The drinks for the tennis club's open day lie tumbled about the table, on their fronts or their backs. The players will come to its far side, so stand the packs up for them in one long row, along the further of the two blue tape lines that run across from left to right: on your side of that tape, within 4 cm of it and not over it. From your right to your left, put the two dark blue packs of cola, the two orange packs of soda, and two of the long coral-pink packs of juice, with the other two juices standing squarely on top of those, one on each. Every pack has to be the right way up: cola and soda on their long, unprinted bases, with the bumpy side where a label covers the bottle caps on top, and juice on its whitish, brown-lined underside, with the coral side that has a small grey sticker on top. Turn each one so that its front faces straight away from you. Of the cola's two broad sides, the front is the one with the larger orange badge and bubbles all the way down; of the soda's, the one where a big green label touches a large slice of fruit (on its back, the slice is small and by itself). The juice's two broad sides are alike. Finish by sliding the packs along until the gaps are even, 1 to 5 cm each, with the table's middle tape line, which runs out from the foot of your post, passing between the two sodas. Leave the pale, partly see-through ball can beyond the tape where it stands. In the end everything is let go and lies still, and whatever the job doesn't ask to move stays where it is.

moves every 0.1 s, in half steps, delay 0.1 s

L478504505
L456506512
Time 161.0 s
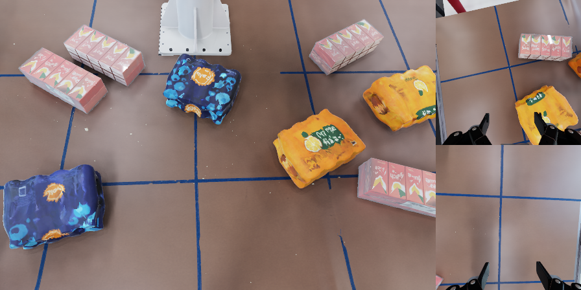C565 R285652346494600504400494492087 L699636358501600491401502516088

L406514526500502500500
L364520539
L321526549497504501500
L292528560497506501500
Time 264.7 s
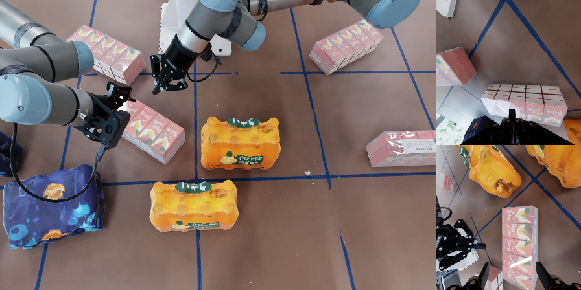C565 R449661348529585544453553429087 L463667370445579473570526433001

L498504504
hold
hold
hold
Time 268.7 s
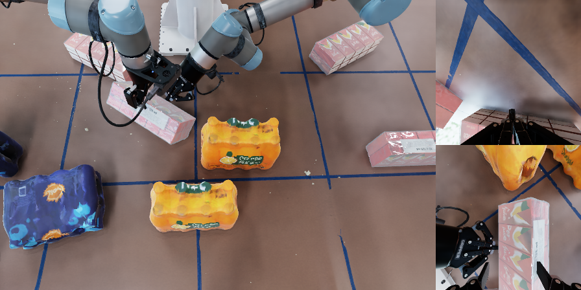C565 R463672370503600505445506417087 L467692379439570464568523430001

R544490566493500505500 L599432590
R546492571 L592432580
R549498574 L575438561
R549502577 L561446545
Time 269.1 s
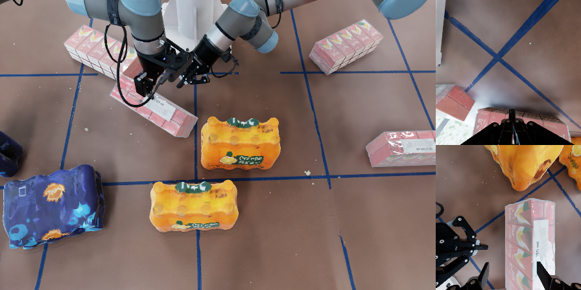C565 R468671377500600501445501417087 L479684390439570464568523430001

R538470560 L542462529
R524436543498498499500 L525476517
R480416546497498496500 L514488507
R441406554495498493500 L507494503
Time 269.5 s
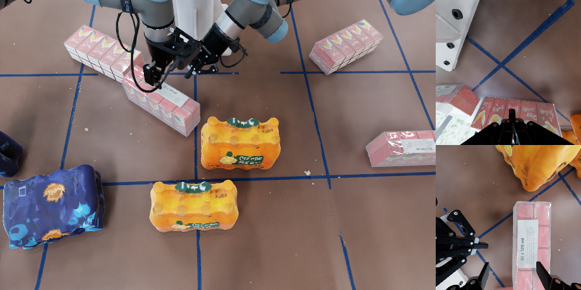C565 R472668384500600500445500417087 L484679394439570464568523430001

R386438580493498488492 L494486488515486496514
R340472603492496485492 L481474475529474494509
R310502619489496481485 L468462460552448489540
R294520629488496479485 L459448447570428487540
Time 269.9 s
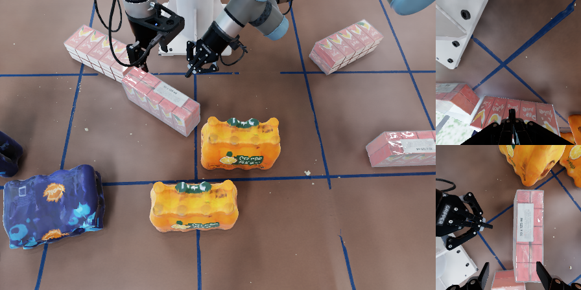C565 R464660391503600498445500416087 L484678394440572465570525433001

R285528634485494475489 L457446442580406485540
R282530635485494475490 L457444442585392481540
R279530636484494473500 L461444443582380477540
R279530636484494473500 L462444446578372476540
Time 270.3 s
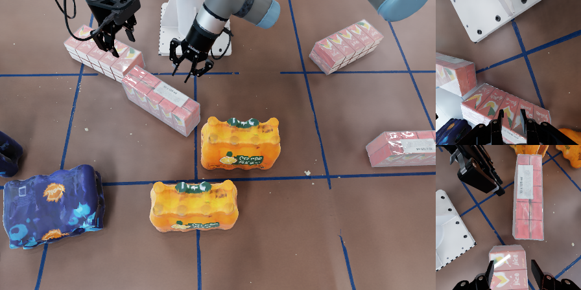C565 R435665409514599492448500415071 L478672388457586473589536473045

R278530635486496473500 L463444447571366472536
R276530634485496475500 L463444447565364471537
R281528628488496479500 L462444446557364470524
R285528623490496480500 L460442445551366469510
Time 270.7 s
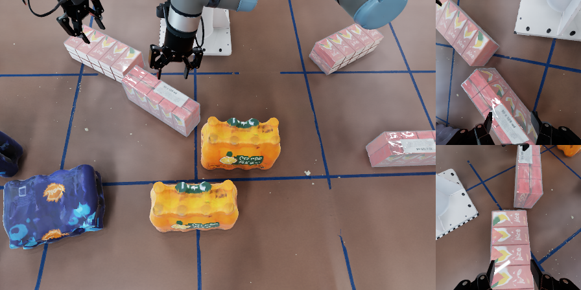C565 R409670426524596486449500414069 L473666381479597485591525533082

R322522598492496485500 L462446450538386472500
R356516577495496487500 L464450454530406474500
R407508546495498491500 L476462466519436483500
R445504527499498493500 L484474477511462490500
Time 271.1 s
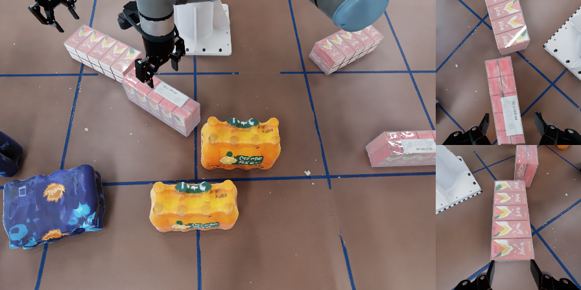C565 R388673438530594482450499413069 L469661377495600496568507573088

R472502513 L492486485505480494500
R486502506 L495492491502490496500
R494502504 L499496493
R496502503 L498498495
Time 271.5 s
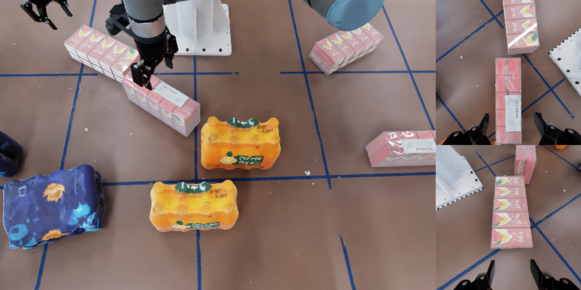C565 R381673442533593482451500413069 L467658374499600500556500583088

L500498496
hold
hold
hold
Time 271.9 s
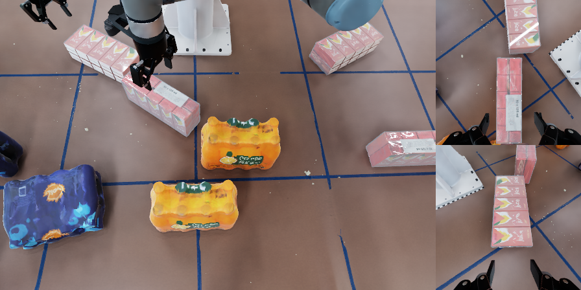C565 R381673442533593482451501413069 L467658374500600500555500583088

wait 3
L497516501
L493532501
L488566501502502501500
L488596503
L489620504
L494634504
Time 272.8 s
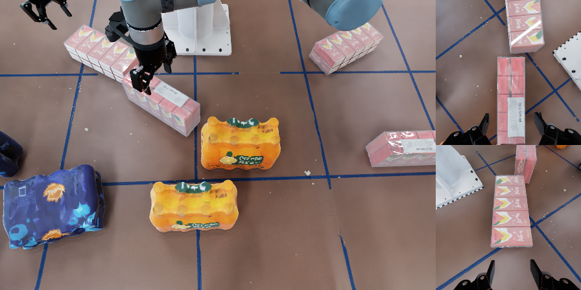C565 R381673442533593482451501413069 L466663373500600500556500583088

L497624505
L500608504
L500576504
L500550504
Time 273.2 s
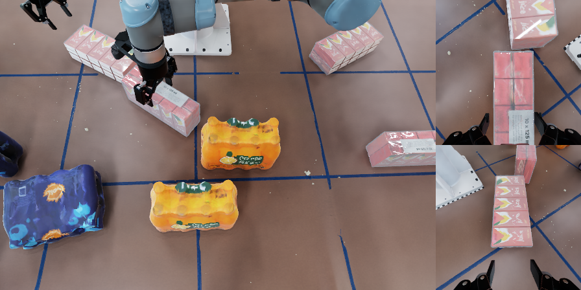C565 R381673442533593482451501413069 L465678373500600500556500583088

L500528504500502500468
L502516505500502500468
L502508505500500500468
L502506505
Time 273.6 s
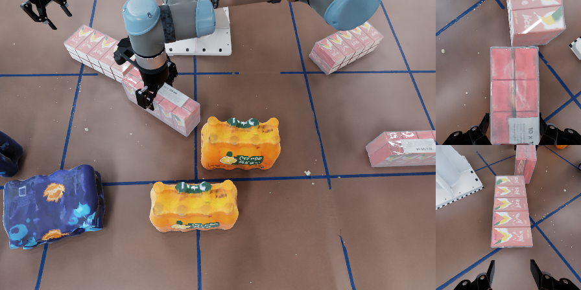C565 R381673442533593482451501413069 L465682373499600500556500583088

L500478504500500500483
L501452503500500500485
L501394503500500500485
L497340501500500500485
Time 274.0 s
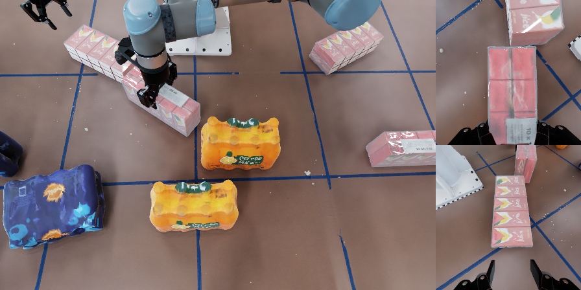C565 R381673442533593482451501413069 L466681374500600500556500583072

L497290496
L495256496
L504248495
L512250493
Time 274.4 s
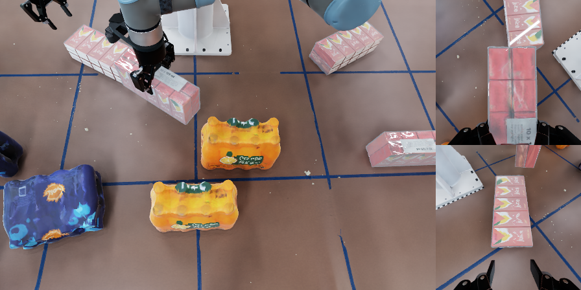C565 R381673442533593482451501413069 L466660374501600500556499583072

L559290479499494502490
L601328466499488502490
L656382448499480502490
L698426435499474502490
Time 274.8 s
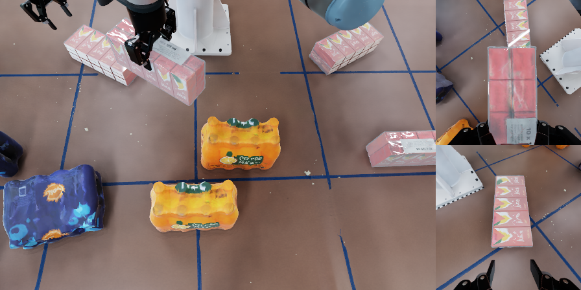C565 R381673442533593482451501413069 L471634372500600500555500584072

L728460428499468502490
L744476422499464502490
L751484421499460502490
L755488418500458500490
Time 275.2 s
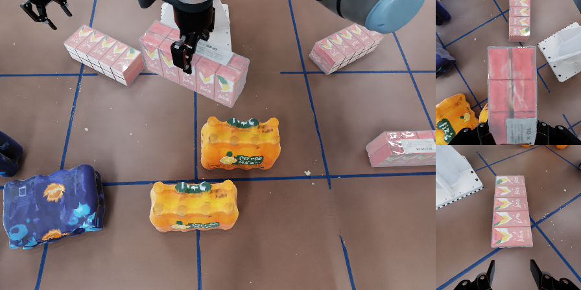C565 R381673442533593482451501413069 L497628363500600500544500590072

L756490419500456500490
L755490418499454502490
L756492419499454502490
L756492419499454502490
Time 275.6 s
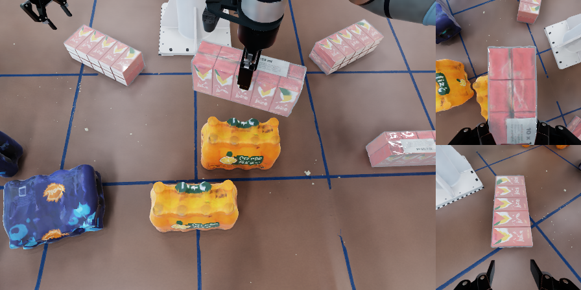C565 R381673442533593482451501413069 L524628355500600500530500595072

L756492419499456502490
L756492419499458502490
L751500421499462502490
L747510421499466502490
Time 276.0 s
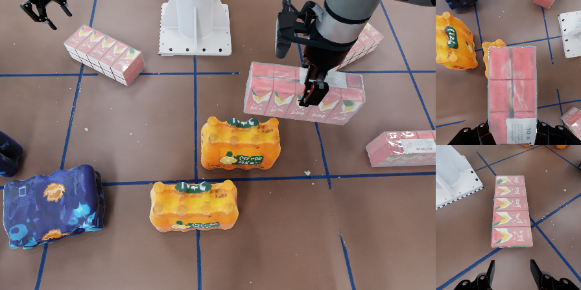C565 R381673442533593482451501413069 L559628344500600500509500600072

L704550436500474500490
L662586449500480500490
L605640466500488500490
L563684479499492502490
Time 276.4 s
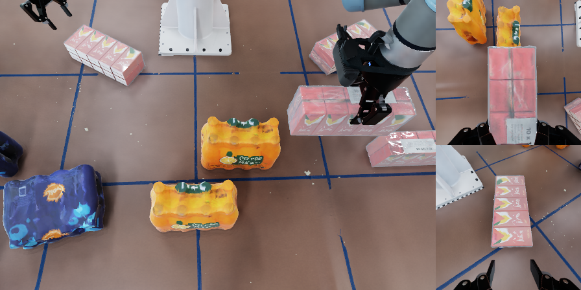C565 R381673442533593482451501413069 L584634336500600500498500600072

L534712490
L514728498
L504702500
L502670501
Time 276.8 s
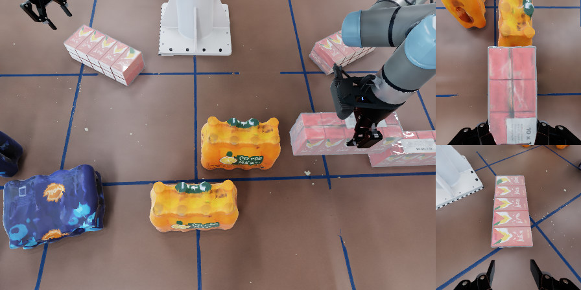C565 R381673442533593482451501413069 L590657333500600500495500600072

L499616502
L497570501
L497536501
L498516499
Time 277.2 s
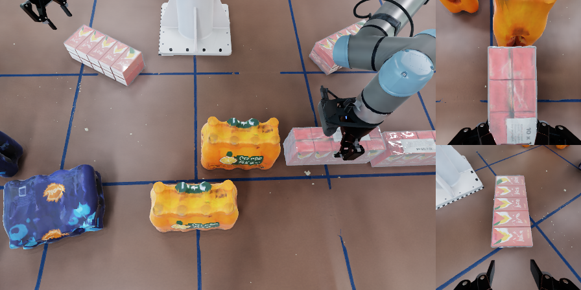C565 R381673442533593482451501413069 L590673334499600500495500600072

L496506498
hold
hold
L496498498
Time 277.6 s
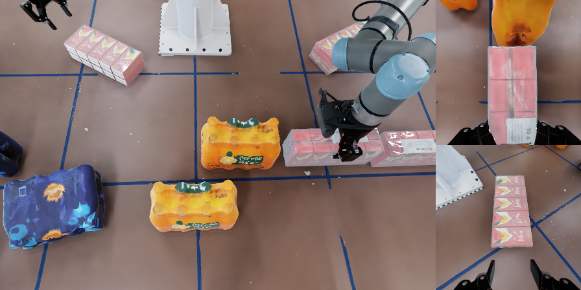C565 R381673442533593482451501413069 L590676334499600500495500600072

L496496498
L498496499
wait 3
L500512500
L500528500
L500542500
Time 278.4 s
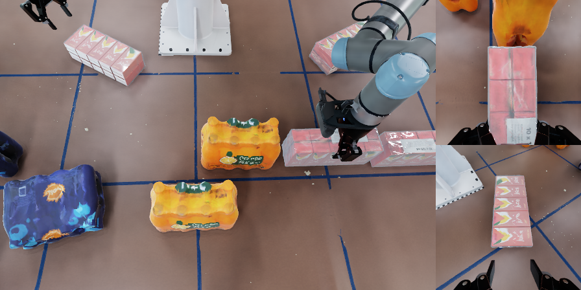C565 R381673442533593482451501413069 L590676334499600500495500600072

L500554500
L500544500
L502532501
L502520501501500498516
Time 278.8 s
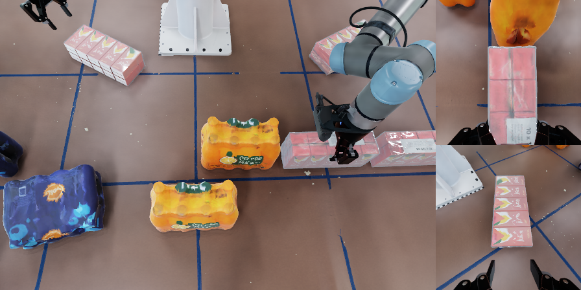C565 R381673442533593482451501413069 L590680333499600500495500600072

L502512501501500498516
L500506500501500498516
L499502502500500500516
L503478504500500500508
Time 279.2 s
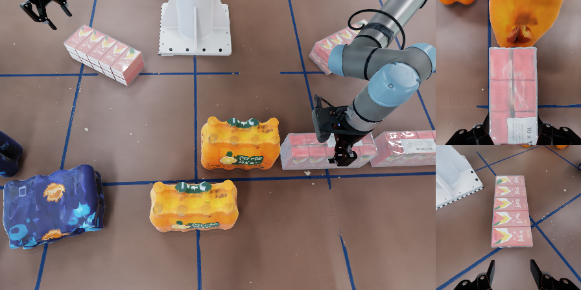C565 R381673442533593482451501413069 L590682333499600500495500600084

L503454504
L503406504
L506366501
L506344501
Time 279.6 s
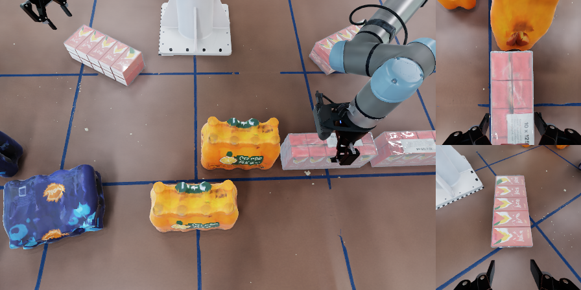C565 R381673442533593482451501413069 L589678333499600500495500600088

L506332501
L505354503
L504376502
L504416502
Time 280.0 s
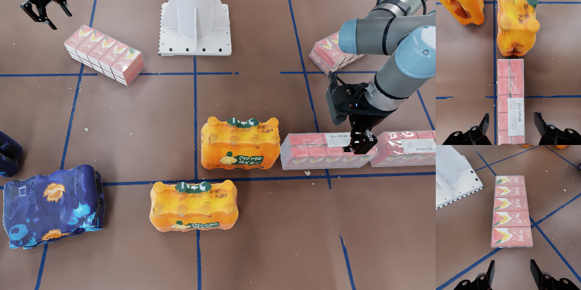C565 R381673442533593482451501413069 L590660333499600500495500600088

L504448502
L502472501
L502486501
L502494501
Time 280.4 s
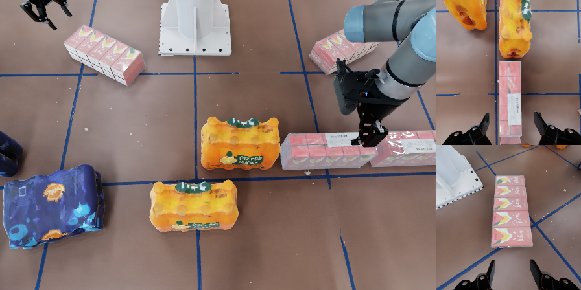C565 R381673442533593482451501413069 L590650334499600500495500600088

hold
hold
L500504500
L500506500
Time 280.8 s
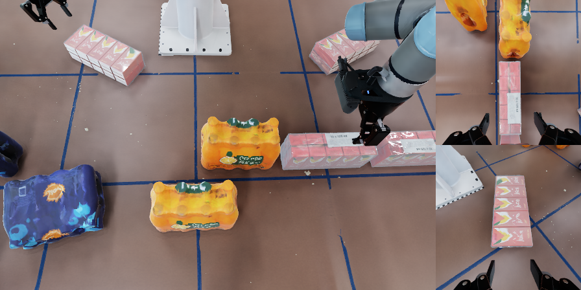C565 R381673442533593482451501413069 L590649334499600500495500600088

L500506500
L502506501
L502504501
hold
hold
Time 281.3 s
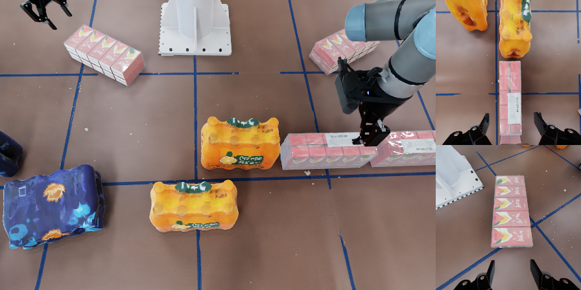C565 R381673442533593482451501413069 L590649333499600500495500600088

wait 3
R498524499
R498548499500498500500
R498592499
R500628500
R517618493
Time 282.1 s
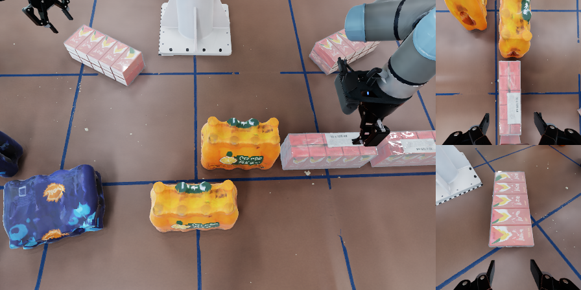C565 R380677442533593482451500413069 L590650334499600500495500600088

R534598485
R562564481500510500500
R585536481500520500500
R609518472500530500500
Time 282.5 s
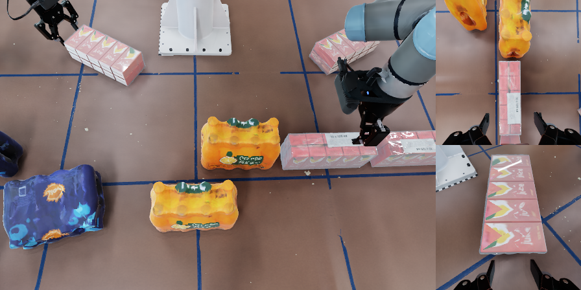C565 R384691440533593482451500413069 L590650334499600500495500600088

R624508464500534500500
R631502445500528500500
R632500428500520500500
R630498414500512500500
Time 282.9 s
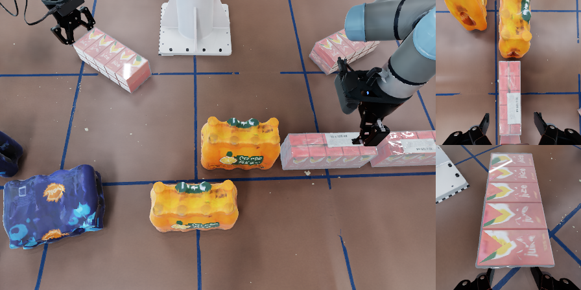C565 R397693436530593478441500420069 L590650334499600500495500600088

R629498407501506498500
R632496410501512498500
R637496417499520497500
R641498428500534500500
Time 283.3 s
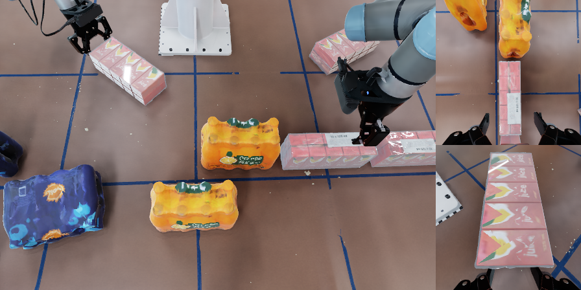C565 R410693427529593477437500422069 L590650334499600500495500600088

R644498436500544500500
R644498436500554500500
R645496434500560500500
R640496425500562500500
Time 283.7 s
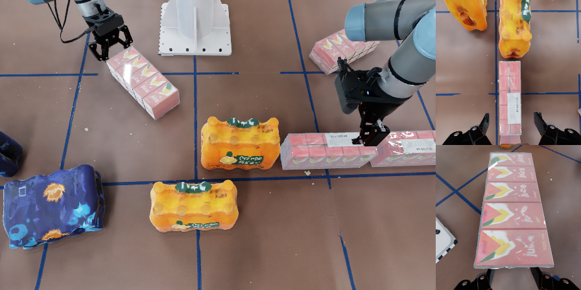C565 R427693419525593473427500432069 L590650334499600500495500600088

R637498419500564500500
R617498419500554500500 L479502507498504499500
R599498419500546500500 L458504513497506501500
R564470451498530499500 L409508532494518504500
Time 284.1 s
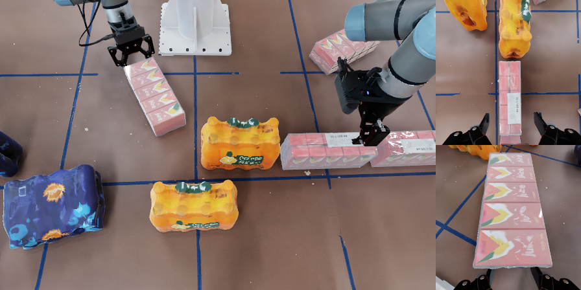C565 R445693409516593467411500455069 L590649334499600500495500600088

R535442482500520500500 L367514547490528506500
R515394496500510500500 L324516562484542510500
R506350501 L295518570478552514500
R500322487510524483488 L277520577474562516500
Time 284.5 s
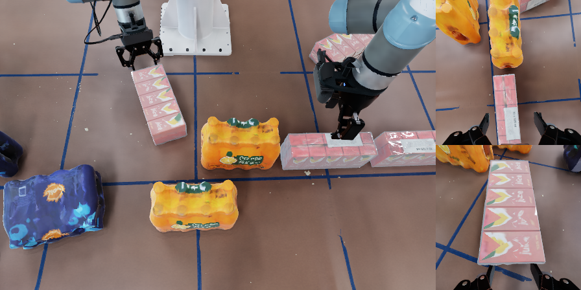C565 R451687405513593465407499464069 L576651338497600496505504600088

R494306471521546466488 L268520581471570519500
R488322446532572447460 L262518585470576521500
R485342426540590431460 L259518586467580522500
R483380405546602422460 L258518588466584524500
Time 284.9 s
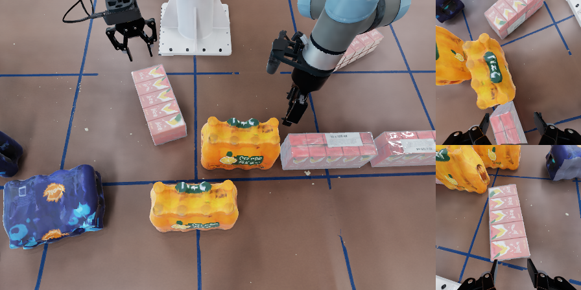C565 R450666401518593469403513480058 L549653347487598487532517593088

R480412393549608417460 L258518588466584524500
R479442381550612415460 L258518588466584524500
R476466375552612414470 L258520588467582522500
R476492371552614414479 L258518588467578522500
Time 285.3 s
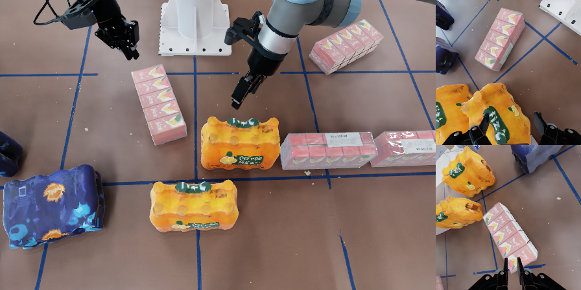C565 R449655391535590474411540522021 L524655356474595481556531577088

R472510369552614414482 L260518589468574520500
R474544379551610416494 L268518586472566517500
R475574390548606419500 L276518583475560515500
R481588420542588431500 L312516572481546513500
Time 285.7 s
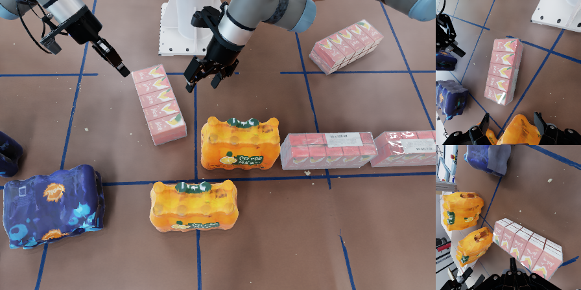C565 R446655373554578470457557571000 L492658367458588479575547547088

R485594444533572445500 L344514561487534509500
R491570467523548462500 L395510543492522507500
R496548485514528476500 L436506527496512505500
R498528495509514486500 L465504517497508501500
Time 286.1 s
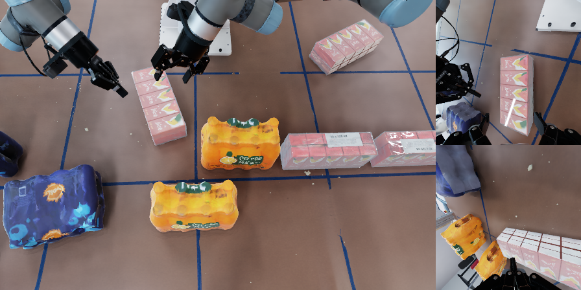C565 R444664365561570463494551586000 L473659373451585481579552533088

R500514500503506493500 L482502509
R502506501 L490502506
R504504502 L496502505
R504502502 L498502504
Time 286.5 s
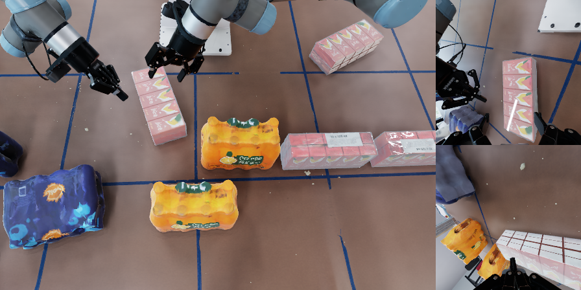C565 R444668365563567461502549587000 L469659375450585481579553529088

hold
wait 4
R498516504 L501516503500498500500
R499532506 L501534507500496500500
R501570507500498500500 L500572509
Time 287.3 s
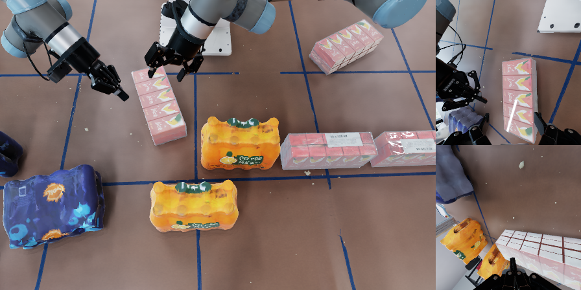C565 R444668365563567461502549587000 L469660375450585481580553529088

R501604507 L500606509
R500624504 L501628507
R500636504 L500638504
R499612502 L501614503
